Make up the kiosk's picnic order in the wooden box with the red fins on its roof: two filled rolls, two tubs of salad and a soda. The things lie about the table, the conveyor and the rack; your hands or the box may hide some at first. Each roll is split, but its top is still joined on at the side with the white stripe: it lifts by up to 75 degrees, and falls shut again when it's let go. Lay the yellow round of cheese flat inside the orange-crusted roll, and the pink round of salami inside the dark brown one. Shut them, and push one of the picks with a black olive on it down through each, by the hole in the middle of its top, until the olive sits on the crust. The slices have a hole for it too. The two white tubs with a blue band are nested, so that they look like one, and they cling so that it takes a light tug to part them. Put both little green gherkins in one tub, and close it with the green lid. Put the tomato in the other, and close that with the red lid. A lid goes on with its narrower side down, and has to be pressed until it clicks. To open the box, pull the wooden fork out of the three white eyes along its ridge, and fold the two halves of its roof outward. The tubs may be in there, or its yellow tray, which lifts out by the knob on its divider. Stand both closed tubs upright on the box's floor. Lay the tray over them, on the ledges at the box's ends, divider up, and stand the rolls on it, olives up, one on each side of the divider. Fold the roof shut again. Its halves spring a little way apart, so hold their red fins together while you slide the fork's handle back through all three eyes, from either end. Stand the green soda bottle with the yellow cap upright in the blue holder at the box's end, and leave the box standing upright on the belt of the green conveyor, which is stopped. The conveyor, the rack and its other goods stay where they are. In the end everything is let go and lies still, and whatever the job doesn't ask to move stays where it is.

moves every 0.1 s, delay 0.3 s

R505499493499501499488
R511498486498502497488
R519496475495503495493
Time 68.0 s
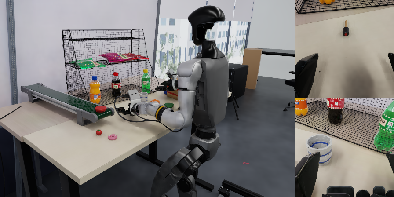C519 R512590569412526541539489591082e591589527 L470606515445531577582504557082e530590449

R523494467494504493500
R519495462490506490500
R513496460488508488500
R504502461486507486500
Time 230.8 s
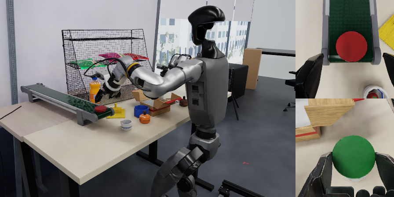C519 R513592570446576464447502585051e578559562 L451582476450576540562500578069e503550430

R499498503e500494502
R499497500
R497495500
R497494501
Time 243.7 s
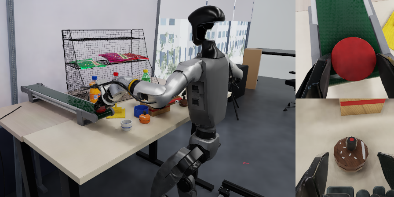C519 R551602554431551448440500580060e613565544 L446592480449564557575500567051e506559429

L511474500501504500490
L518482499501508500490
L528496498501514499490
L533502499501517500490
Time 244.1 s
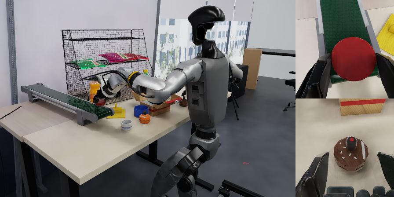C519 R551602554431551448440500580060e613565544 L447583479449565557575501566051e506554428

L539506498501522502490
L543507498502526503490
L542507497502525503490
L538506498502523504490
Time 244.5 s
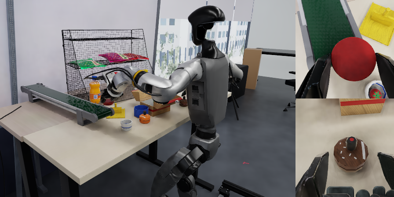C519 R551602554431551448440500580060e613565544 L460584477464567565586498550051e512553423

L528515498501516502490
L518523499500511502490
L509528499500505501490
L505531498
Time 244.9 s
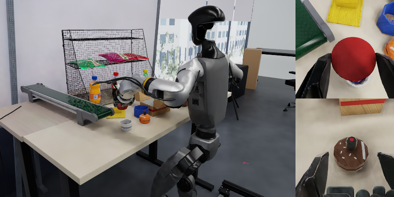C519 R551602554431551448440500580060e613565544 L472587476480565573596499528051e519555419

L502520499
L501511499
L501505498
L501503499
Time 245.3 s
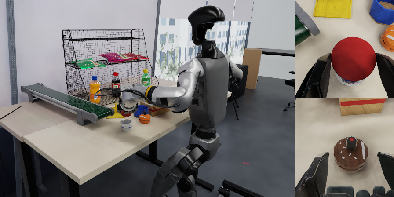C519 R551602554431551448440500580060e613565544 L475595477484564575598501521051e521558419

L501502499
L501502499
L501502499
L501502499
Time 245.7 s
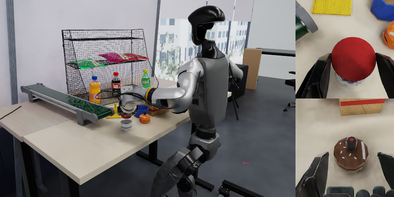C519 R551602554431551448440500580060e613565544 L475597476484564575598501520051e522559419

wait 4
L500503497
L500507494
L500511495
L500512497
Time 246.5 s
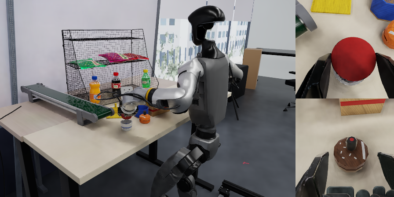C519 R551602554431551448440500580060e613565544 L476597476484564575598500521051e522559419

L500512499
L500512500
L502512498499500498490
L503512496498500497490
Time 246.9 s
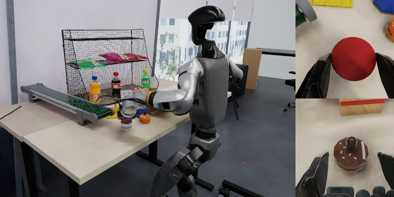C519 R551602554431551448440500580060e613565544 L475601474483564575598500522051e523561419

L504510496497500497490
L505512495496499497490
L505512494496499496490
L504511495497499497490
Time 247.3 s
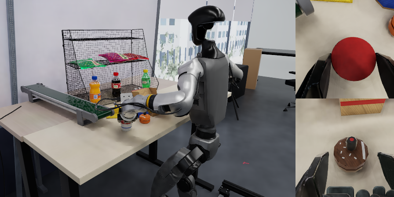C519 R551602554431551448440500580060e613565544 L475604474484564575598500521051e523562420

L504510495497499497490
L504510495497498497490
L504510495497498496490
L504510495496498496490
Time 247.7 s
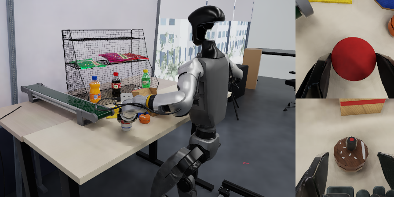C519 R551602554431551448440500580060e613565544 L475604475484564575598500520051e522562420

L504510495496498496490
L504510495496498496490
L504510494497498496490
L504510494497498496490
L503499496497498497490
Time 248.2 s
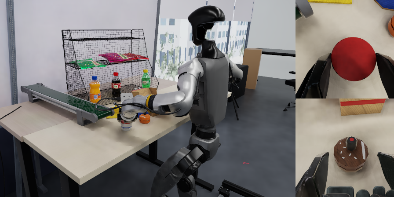C519 R551602554431551448440500580060e613565544 L475604475484564575598501520051e522562420

L502489497497499496490
L501472501497500497490
L499458507
L504454518502505500490
L509461522502509499490
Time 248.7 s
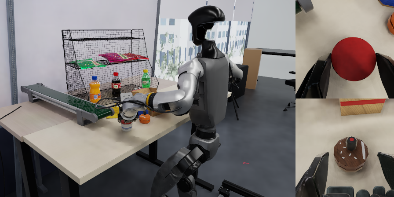C519 R551602554431551448440500580060e613565544 L476603473485567572598498522051e522560419

L518472533502517499490
L525480541501523500490
L532486547501528499490
L536490547500531498490
